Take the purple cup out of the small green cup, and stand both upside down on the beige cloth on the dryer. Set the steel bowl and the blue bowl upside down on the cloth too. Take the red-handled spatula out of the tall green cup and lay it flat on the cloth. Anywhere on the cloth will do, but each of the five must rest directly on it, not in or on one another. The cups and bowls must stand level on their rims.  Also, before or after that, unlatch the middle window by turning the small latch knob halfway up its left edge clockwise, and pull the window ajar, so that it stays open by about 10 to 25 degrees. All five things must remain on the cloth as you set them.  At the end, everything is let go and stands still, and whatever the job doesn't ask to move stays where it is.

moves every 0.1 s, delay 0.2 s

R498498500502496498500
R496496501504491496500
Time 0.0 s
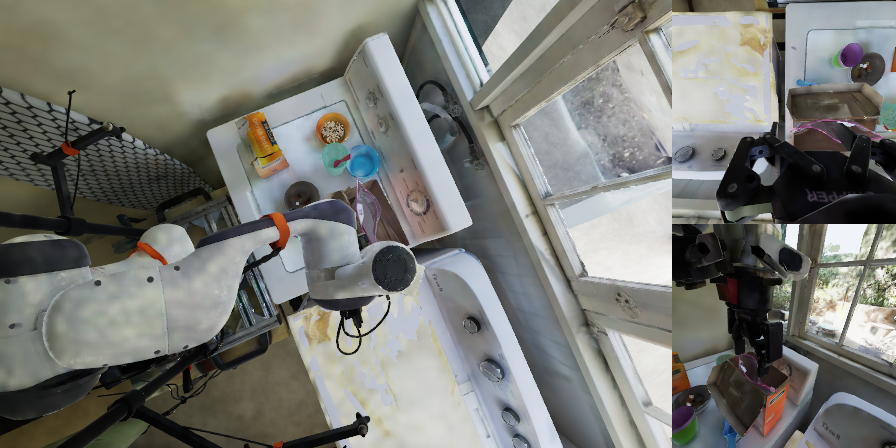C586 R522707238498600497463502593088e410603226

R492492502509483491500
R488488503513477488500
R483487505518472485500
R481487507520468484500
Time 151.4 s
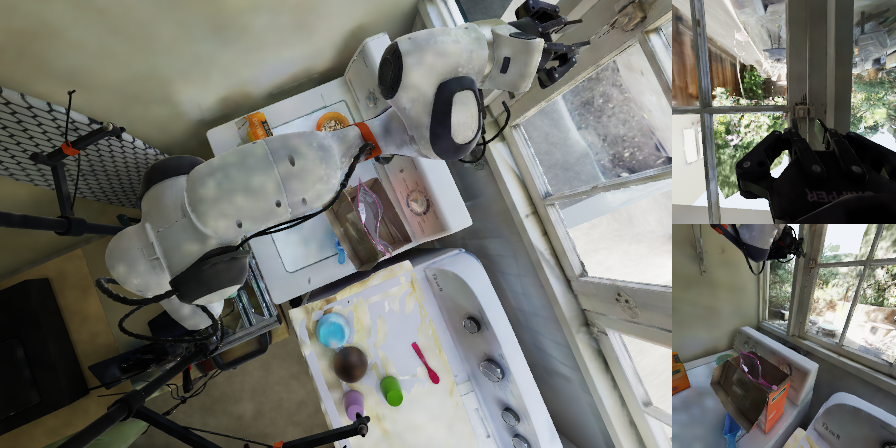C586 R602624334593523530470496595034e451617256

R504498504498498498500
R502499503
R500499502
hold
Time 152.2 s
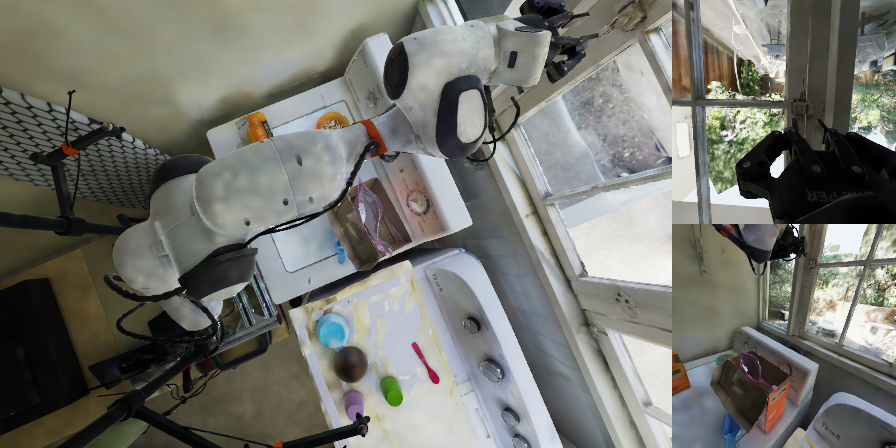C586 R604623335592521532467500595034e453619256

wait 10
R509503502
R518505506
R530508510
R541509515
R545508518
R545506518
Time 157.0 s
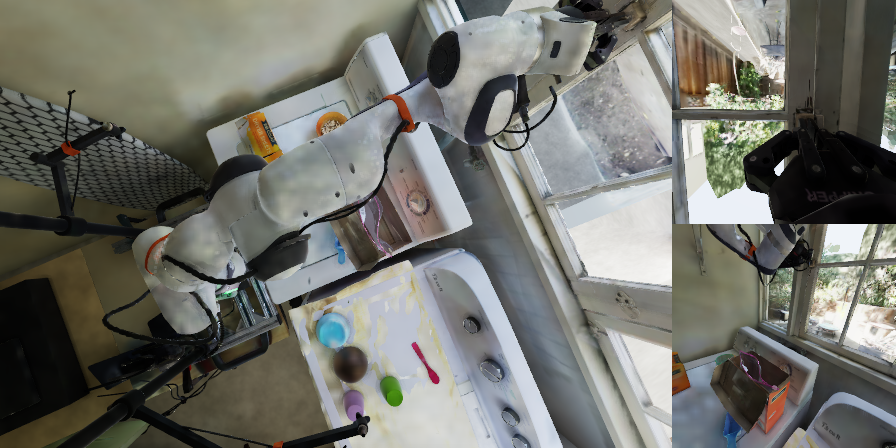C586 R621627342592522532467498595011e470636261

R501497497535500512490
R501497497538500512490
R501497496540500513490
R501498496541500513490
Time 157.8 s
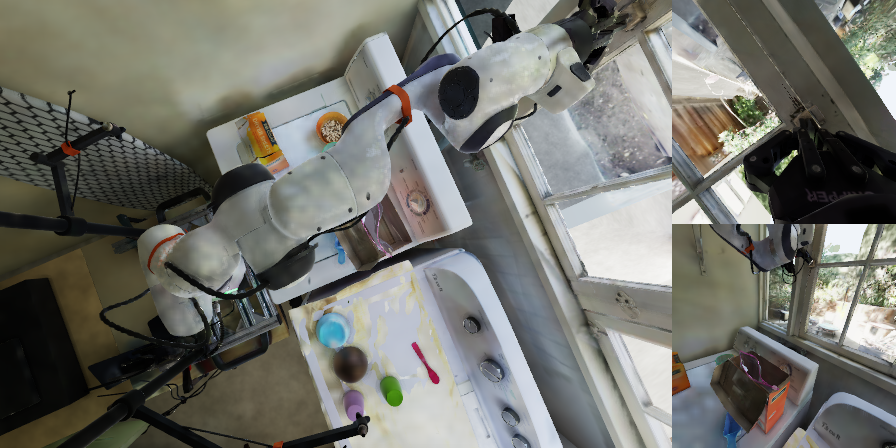C586 R621627342586520547477432570011e472636257

R502499495523501506490
R502499495519501505490
R502499495514501503490
R502499495509501501490
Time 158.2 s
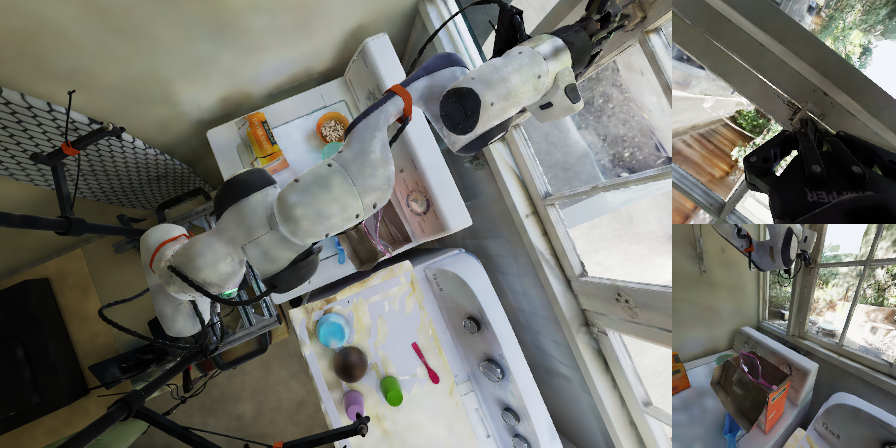C586 R621627342585517551483418555011e473637256

R496499492506500501490
R489499489505499501490
R476499482503497502490
R463500475501496502490
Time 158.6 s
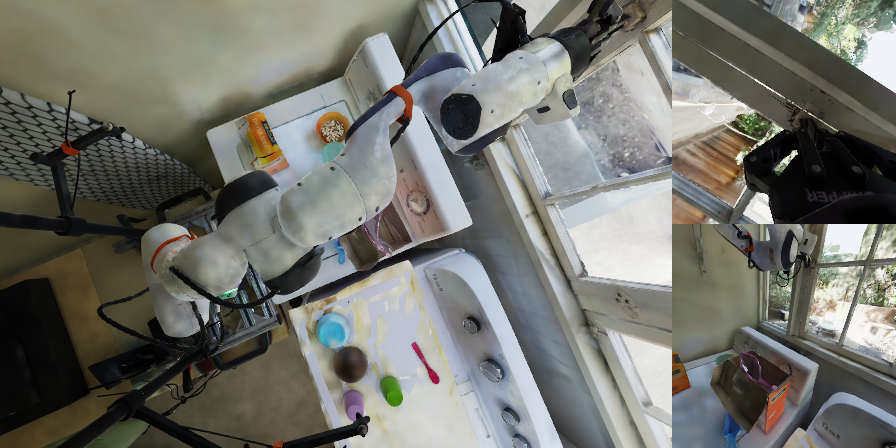C586 R620627342584515552485414548011e474637254

R450500467498494502490
R441500461496494503490
R437500455495494503490
R436500452495494502490
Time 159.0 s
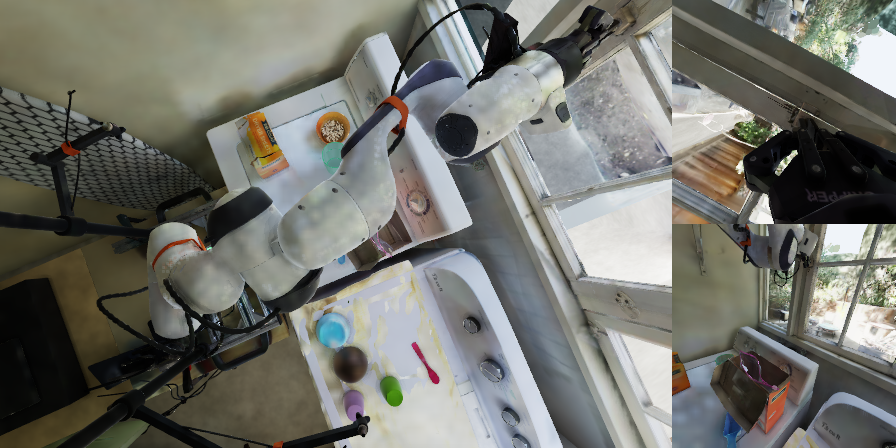C586 R615627339580515558486411543011e472632245

R437500450494495501490
R441499450494496501490
R448499453495497500490
R456498456495497499490
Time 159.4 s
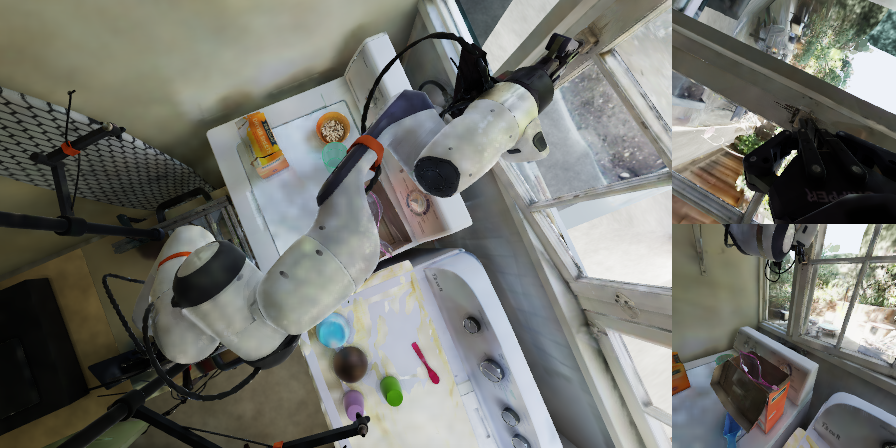C586 R599627329572520566486410542011e465623224

R467498465497498498490
R476497472498499498490
R487497481499500497490e485495485
R494497488499501497490
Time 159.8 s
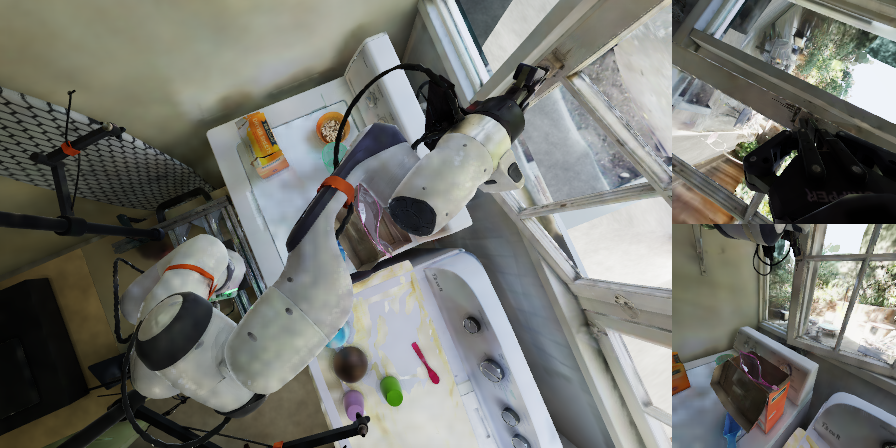C586 R586628319568525569487412545011e456620209

R499497492499502497490
R501497494499503497490
R501497495499503497490
R501497495499503497490
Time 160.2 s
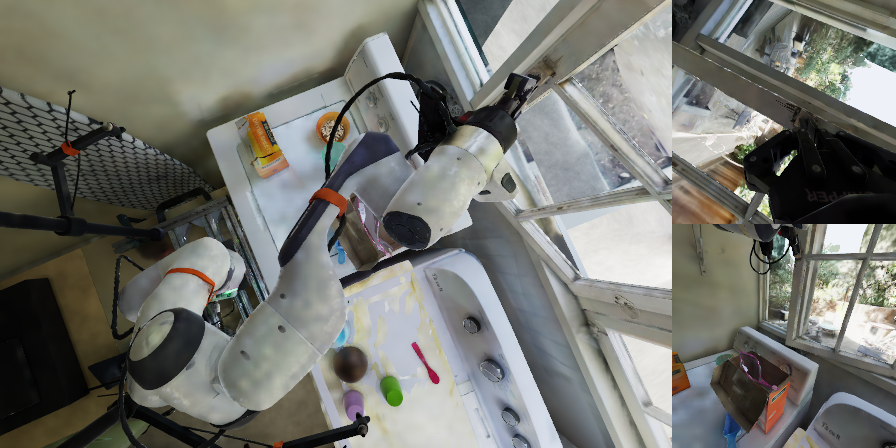C586 R583628317566525570486412545011e454620204

R501497494499503497490
R501497494499503497490
R501497495499503497528
R501497495499503497528
R501497495499503497528
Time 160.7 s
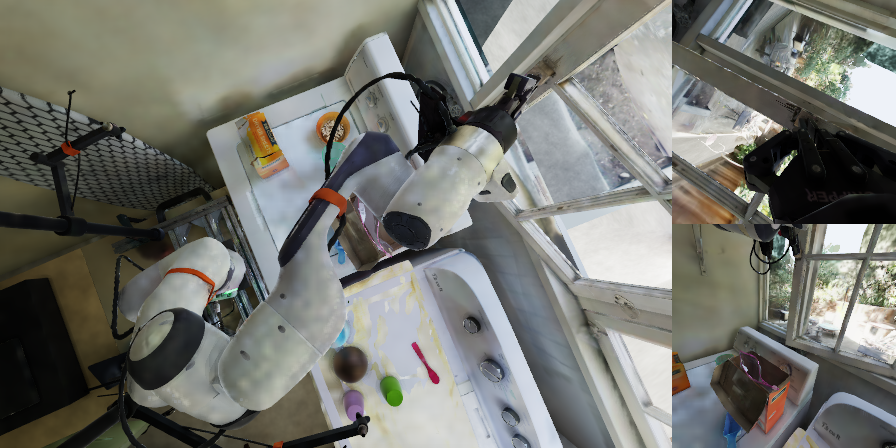C586 R583628316566525570486412545012e454620204

R494508506498501499519
R488518517497499501511
R487520518497499501500
R490516514
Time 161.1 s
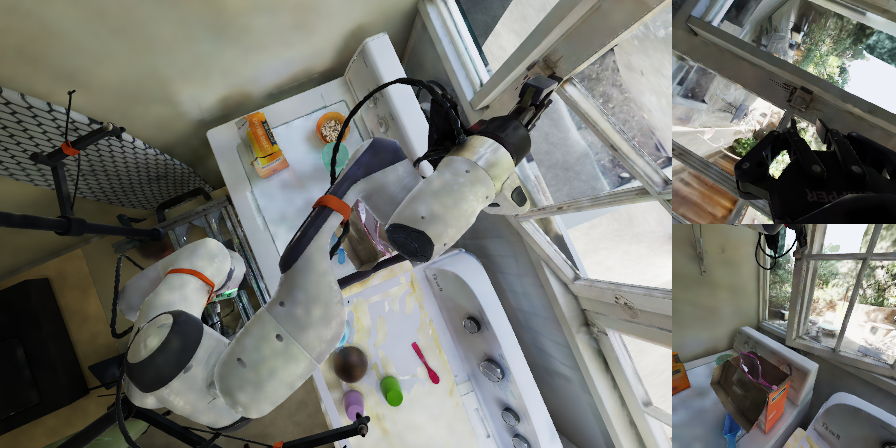C586 R586622311570521568485411544038e453620204

R496511507
R501506500
R504502497
R503500497
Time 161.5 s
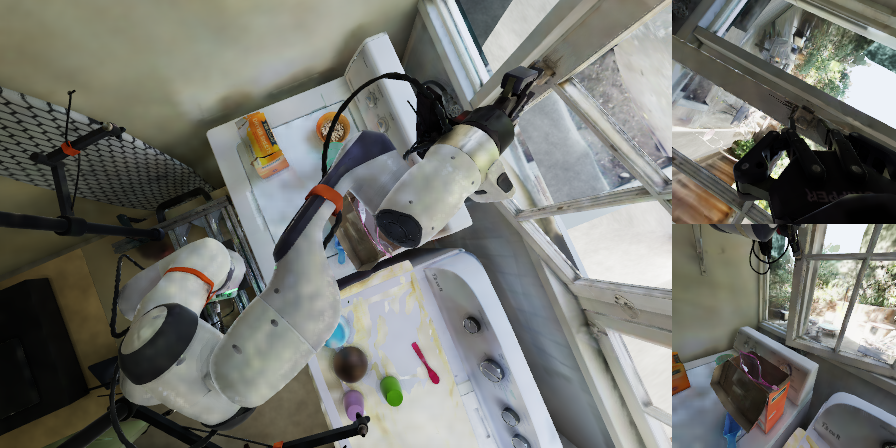C586 R582627316569524569484413546040e452618206

R502499499
R501498500
R494495495500499500540
R487493488500499500540
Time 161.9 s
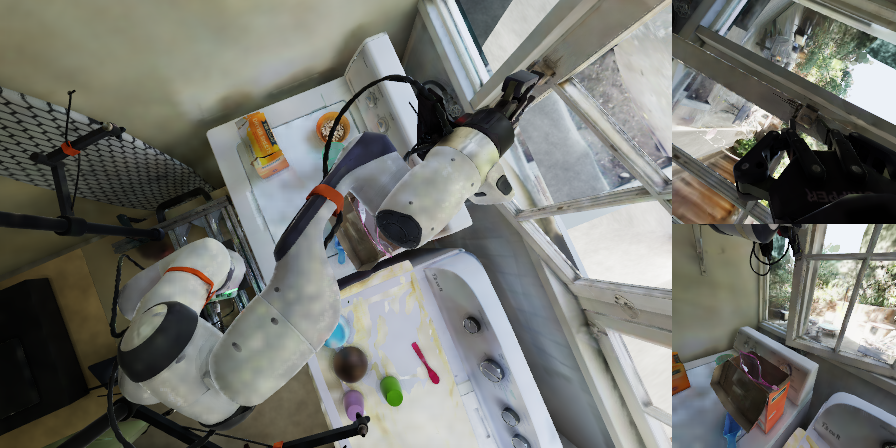C586 R583627315569524568485412546040e452618206

R478490479500499500540
R469490471500499500537
R467493470499499501529
R467494473499498501520
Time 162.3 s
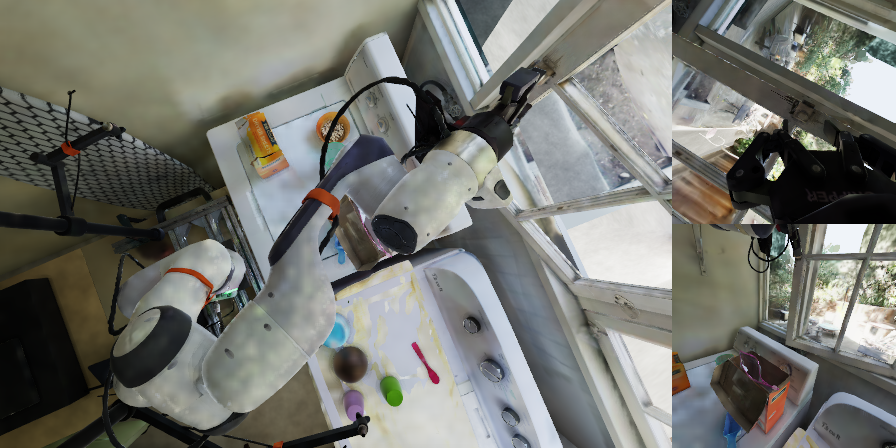C586 R580624311570523567485412545068e448617203

R474497482499497501512
R481498490499497500500
R486498496499497500500
R489497499499497500500
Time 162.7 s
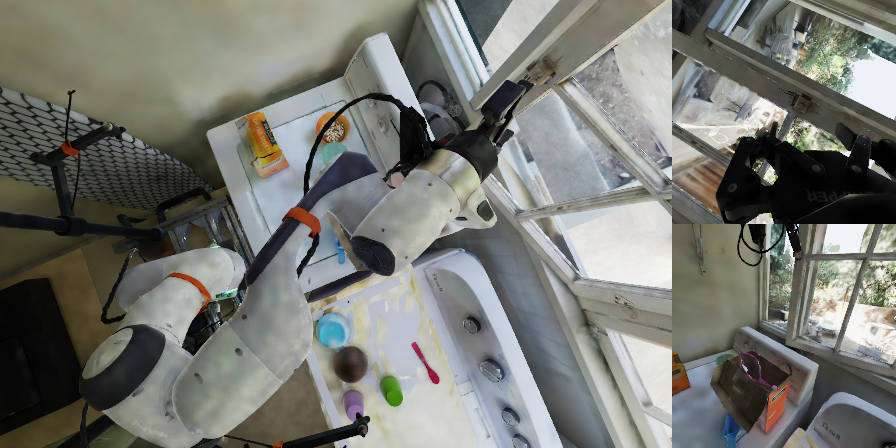C586 R575624305571523567486412545088e442616199

R490496499499497500500
R491495499
R492496497
R495497497
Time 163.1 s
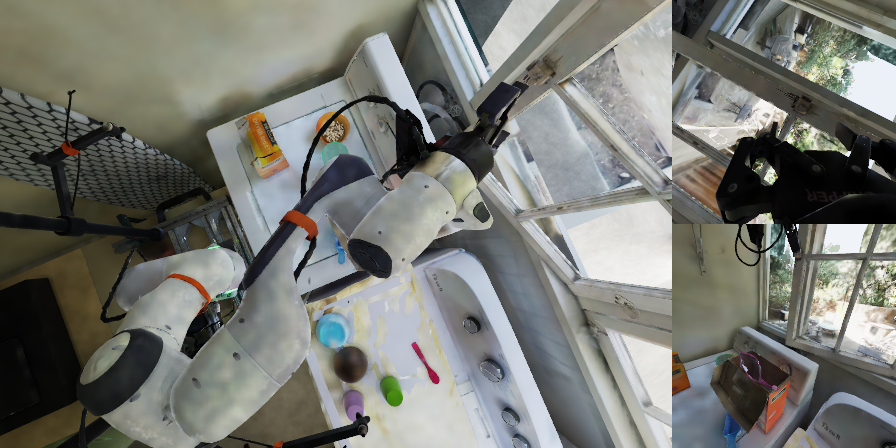C586 R574624305570524567486412546088e441616197

R497499498
hold
hold
R500501502
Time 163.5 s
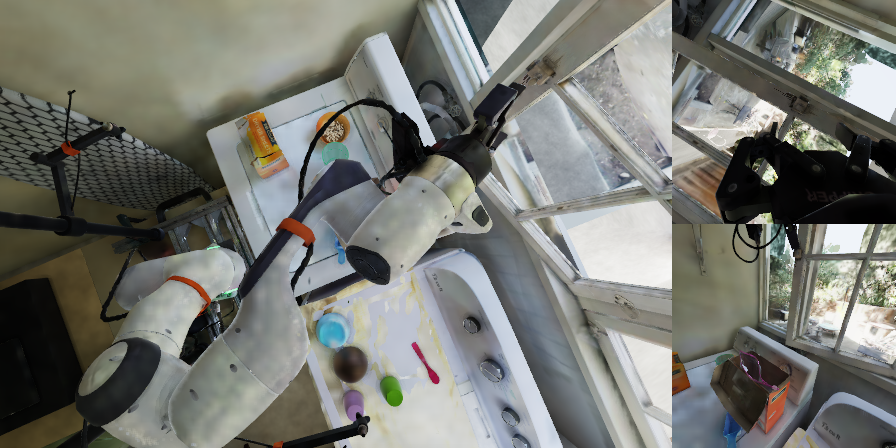C586 R572623304569524568485412546088e441617195

hold
hold
hold
hold
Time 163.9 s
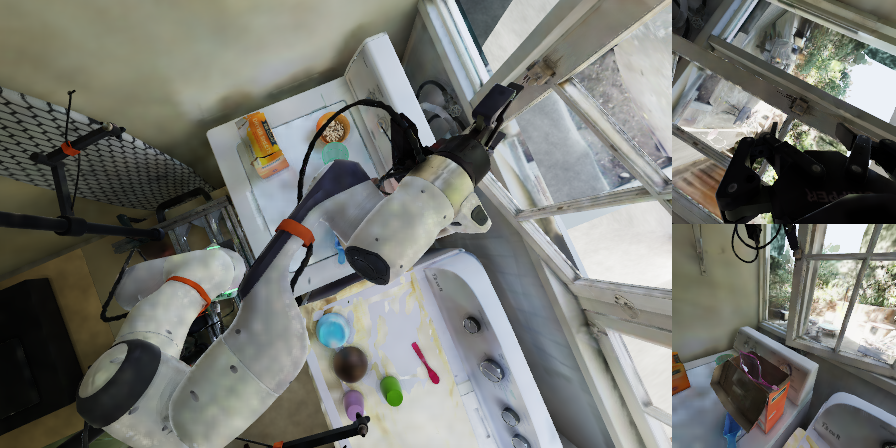C586 R572623304569524569485412546088e441618194

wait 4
R502499500
R502499500
R502499499
R502499499
R502499499
R502499499
R502499499
R502499499
R502499499
hold
hold
hold
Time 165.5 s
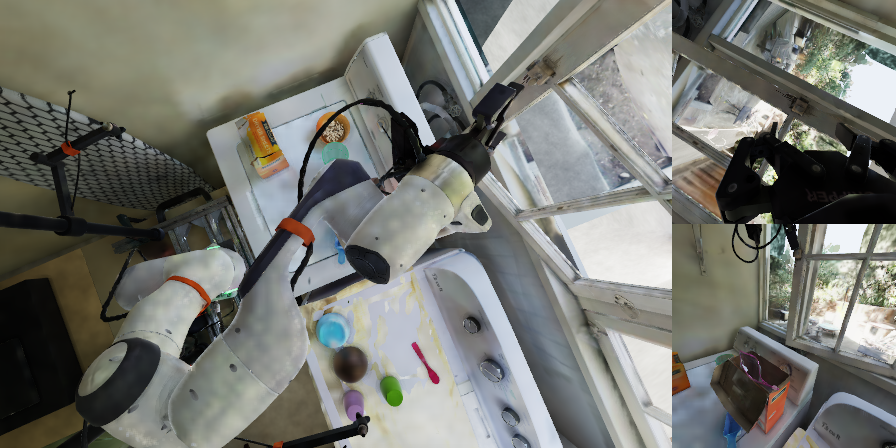C586 R572623304569524568485412546088e440617195

hold
hold
hold
hold
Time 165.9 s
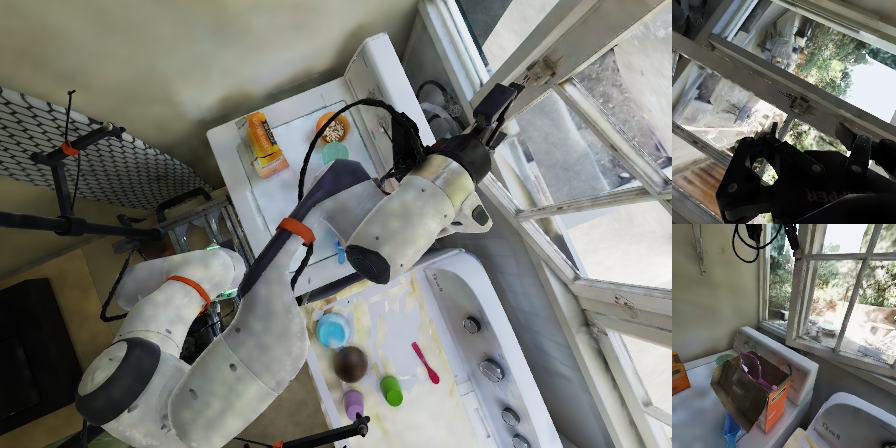C586 R572623304569524568485412546088e440617195

done
